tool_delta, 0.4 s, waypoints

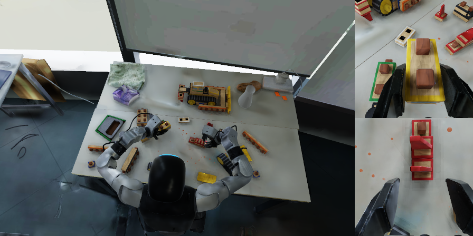R 161 1041 471, -45 87 19, 40 1 92, 51. L -66 993 526, 71 52 47, 57 -2 -82, 31. Camera 1107, 0 86 51, 100 0 0

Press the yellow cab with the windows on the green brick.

R500500500500500500501 L502493501499501502469
